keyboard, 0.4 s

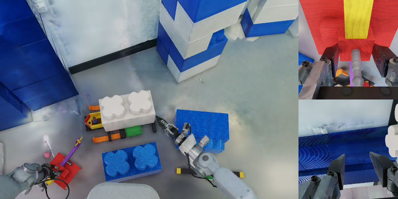R 61 1162 401, -73 1 69, 0 100 -2, 39. L -450 1438 216, 19 94 27, -83 1 55, 44. Camera 1570, 2 92 40, 100 -2 0

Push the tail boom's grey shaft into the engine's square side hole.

L> d1 f21 s1 q1 x14
